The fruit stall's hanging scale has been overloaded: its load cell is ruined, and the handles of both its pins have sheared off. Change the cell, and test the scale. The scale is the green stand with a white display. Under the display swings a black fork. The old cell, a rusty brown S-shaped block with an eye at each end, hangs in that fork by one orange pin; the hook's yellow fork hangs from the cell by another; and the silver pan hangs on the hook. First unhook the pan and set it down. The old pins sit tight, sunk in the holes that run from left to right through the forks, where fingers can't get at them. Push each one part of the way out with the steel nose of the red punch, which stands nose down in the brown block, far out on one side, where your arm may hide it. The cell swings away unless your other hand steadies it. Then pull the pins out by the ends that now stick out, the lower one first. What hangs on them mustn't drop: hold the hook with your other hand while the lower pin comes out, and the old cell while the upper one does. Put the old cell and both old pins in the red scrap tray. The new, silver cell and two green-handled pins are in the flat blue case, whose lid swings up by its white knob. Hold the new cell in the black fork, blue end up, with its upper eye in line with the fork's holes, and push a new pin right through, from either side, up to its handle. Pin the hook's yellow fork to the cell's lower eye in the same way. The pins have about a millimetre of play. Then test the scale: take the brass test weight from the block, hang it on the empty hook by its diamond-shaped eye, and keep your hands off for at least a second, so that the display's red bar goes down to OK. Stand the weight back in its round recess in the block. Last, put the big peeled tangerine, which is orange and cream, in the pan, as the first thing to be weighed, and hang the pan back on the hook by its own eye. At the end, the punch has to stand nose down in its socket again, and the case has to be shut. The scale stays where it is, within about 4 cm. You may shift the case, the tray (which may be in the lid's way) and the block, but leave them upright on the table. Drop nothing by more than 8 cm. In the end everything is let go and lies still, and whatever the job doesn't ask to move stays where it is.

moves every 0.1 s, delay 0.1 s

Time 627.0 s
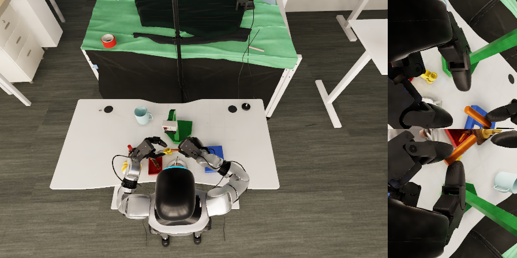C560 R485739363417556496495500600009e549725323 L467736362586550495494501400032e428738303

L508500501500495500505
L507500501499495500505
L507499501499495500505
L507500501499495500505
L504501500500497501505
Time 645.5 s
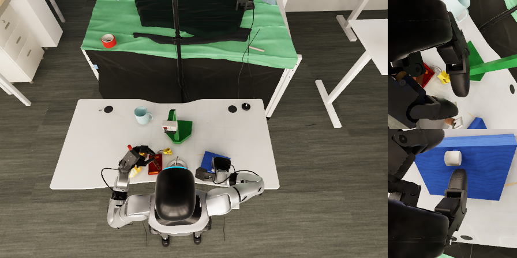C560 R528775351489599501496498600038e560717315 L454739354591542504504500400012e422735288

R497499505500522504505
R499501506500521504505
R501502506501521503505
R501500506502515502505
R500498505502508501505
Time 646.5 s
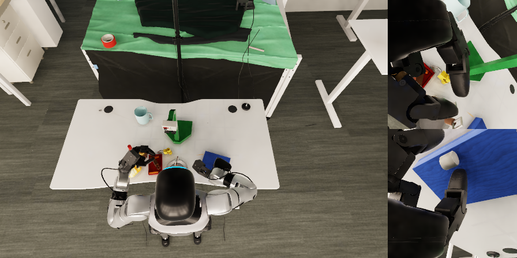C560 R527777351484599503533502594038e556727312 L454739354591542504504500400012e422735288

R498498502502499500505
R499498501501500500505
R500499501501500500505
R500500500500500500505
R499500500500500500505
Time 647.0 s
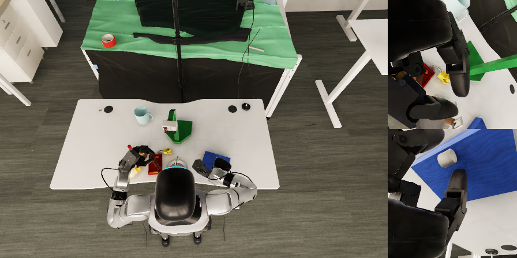C560 R527777352484599505532501595038e556727312 L454739354591542504504500400012e422735288

R500500500500500500505
R500500500500500500460
R500500500500500500460
R500500500500500500474
R500500500500500500487
R501500501500500500487
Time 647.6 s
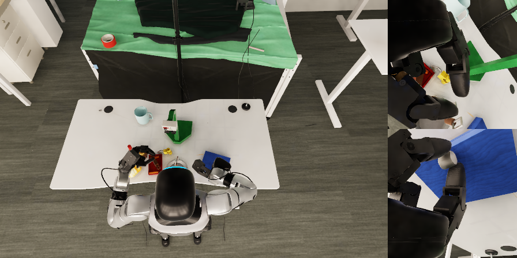C560 R527777352483598504532501595017e556726313 L454739354591542504504500400012e422735288

R500500501500500500487
R505500498500492498490
R510500496499484496490
R512500495499478495490
R511501493498477496490
R510502492498477496490
R510503492498477496490
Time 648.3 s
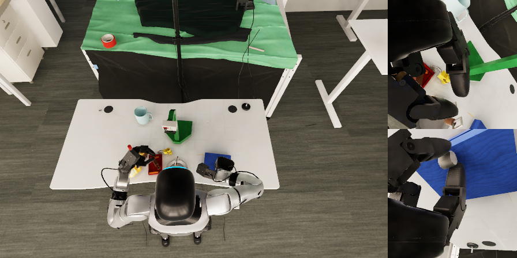C560 R532776351488599501509500600017e561718313 L454739354591542504504500400012e422735288

R511503494499477495490
R512503495499477495490
R514503496500477495490
R516502497500477495490
R517502498500477494490
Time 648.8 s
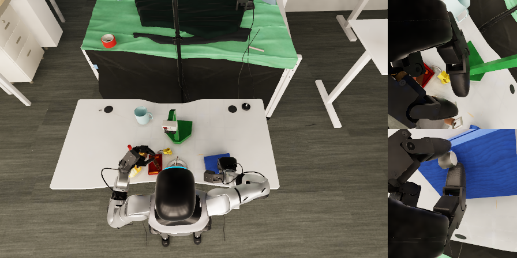C560 R537776350495600499474500597017e564710311 L454739354591542504504500400012e422735288

R517502499501478494490
R518502500501478494490
R519502501502478494490
R519501502502478493490
R519501503502479494490
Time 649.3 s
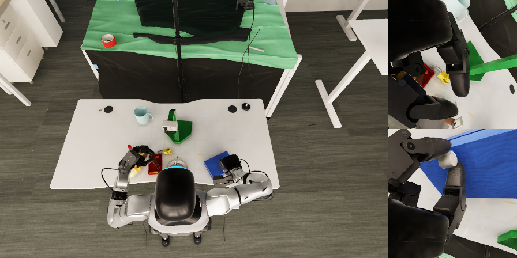C560 R542776351501600502443499582017e565707311 L454739354591542504504500400012e422735288

R514501501501487495490
R514501502502489496490
R513501503502489496490
R514501504502487496490
R513500505502488496490
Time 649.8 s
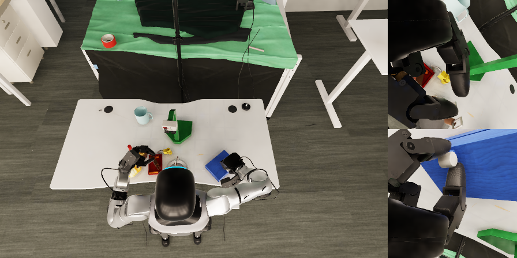C560 R546776352505600507424499566017e565707312 L454739354591542504504500400012e422735288

R513500505502488497490
R513500505503488497490
R512500503502492497490
R509500502501497497490
R507500501
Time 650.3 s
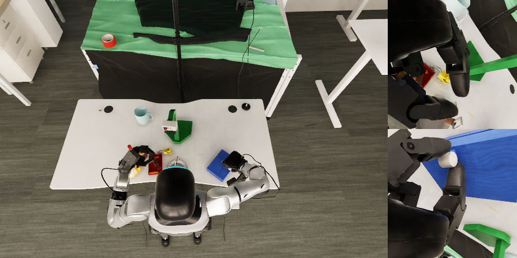C560 R549776353506599512414499550017e563708315 L454739354591542504504500400012e422735288

R507500501
R506500501
R506500501
R506500501
R505500501
R504500501
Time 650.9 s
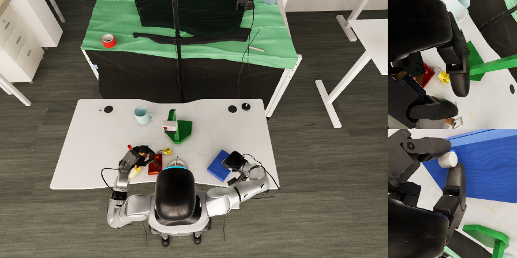C560 R549776353506599511413500550017e563708315 L454739354591542504504500400012e422735288

R502500501
hold
hold
R501499501500501500532
R501499501500501500532
R500496501500508502525
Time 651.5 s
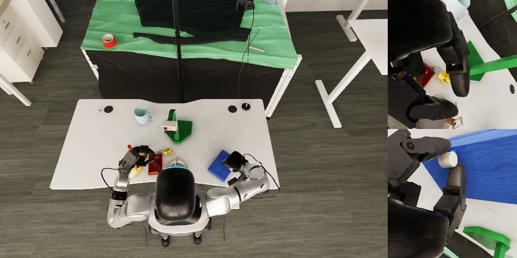C560 R551777353508599511414501551022e563708314 L454739354591542504504500400012e422735288

R497493499500515504517
R495492499500521506512
R493492500500522506509
R493495501500522506507
R493497501500522506506
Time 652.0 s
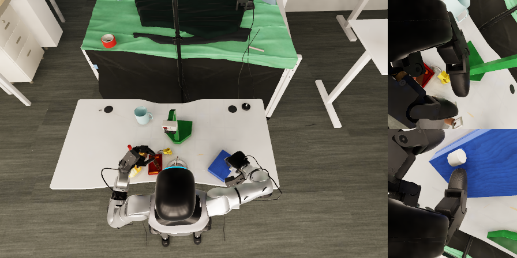C560 R552774353508599509430499572038e565705311 L454739354591542504504500400012e422735288

R494499501500522506506
R495498501500522505505
R496498501500522505505
R495499500500522505505
R495499500500522505505
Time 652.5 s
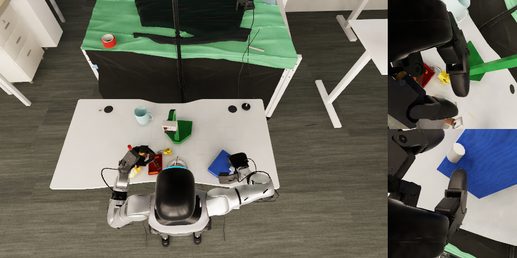C560 R552774354504600506459496591038e566705309 L454739354591542504504500400012e422735288

R495499501500522505505
R494499501500522505505
R493499501500522505505
R494499501500521505505
R494499501501521505505
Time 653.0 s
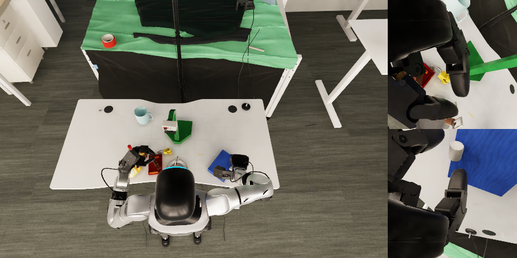C560 R552773354501600504495496600038e566706309 L454739354591542504504500400012e422735288

R494499501501521505505
R494499501501522505505
R494498501501522506505
R495498502501522505505
R495500503501521505505
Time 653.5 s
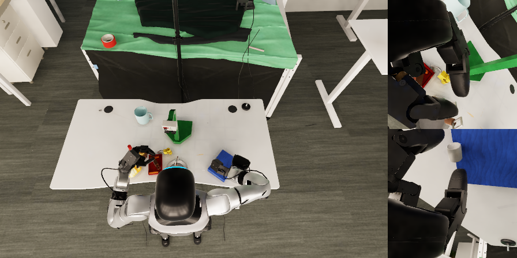C560 R552774353497600503530498595038e564710311 L454739354591542504504500400012e422735288

R495503503501521505505
R497505502501521504505
R497505503501521504505
R498503503502515503505
R498500503502507502505
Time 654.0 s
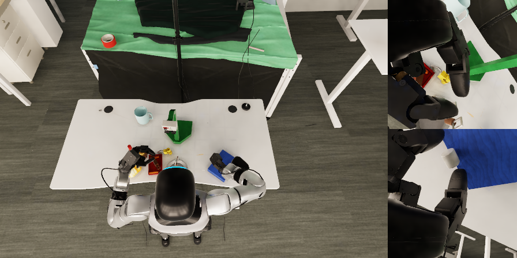C560 R551776353493600503559502581038e562716312 L454739354591542504504500400012e422735288

R498499503502502501505
R497499504502499501505
R497498504502499500505
R496498504502499501505
R496498504503499500505
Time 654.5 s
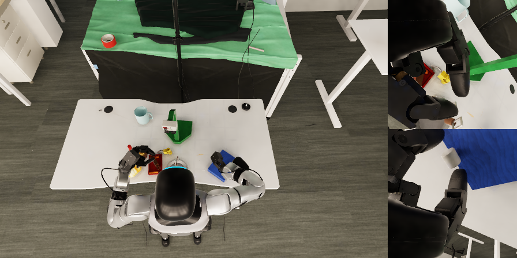C560 R552777353492600503563502578038e562717312 L454739354591542504504500400012e422735288

R496498504503499501505
R497499503502499501505
R499499501501499500505
R500500500500500500505
R500500500500500500505
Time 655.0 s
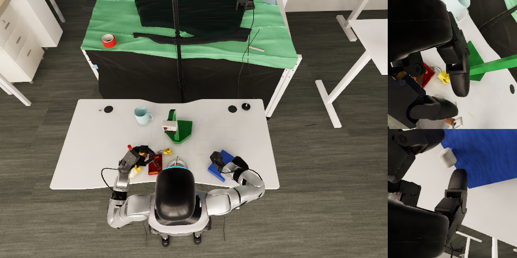C560 R551776354492600505562501578038e561718312 L454739354591542504504500400012e422735288

R500500500500500500505
R500500499500500500505
R500500499500500500460
R500500500500500500460
R506500503500493500473
R511500505500486499487
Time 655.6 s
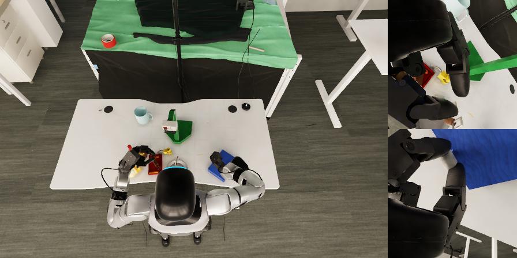C560 R551776354491599505562501579017e562717312 L454739354591542504504500400012e422735288

R514500507500481499487
R514499508500480499487
R510500505500486499490
R509500505501488499490
R510500505501488499490
